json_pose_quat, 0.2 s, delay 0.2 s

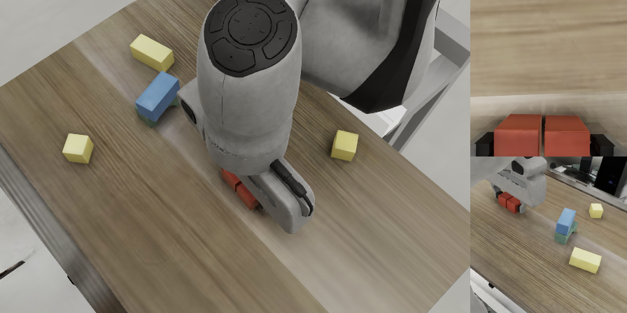R 307 154 21, -1 -1 -100, -5 -100 1, 71. Camera 470 323 558, -29 -34 -90, -75 66 -1
{"arm": {"position": [0.307, 0.154, 0.021], "rotation": [0.003, 1.000, -0.025, -0.006], "gripper": 0.071}}

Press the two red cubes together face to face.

{"arm": {"position": [0.311, 0.156, 0.021], "rotation": [-0.002, 1.000, -0.025, 0.002], "gripper": 0.072}}
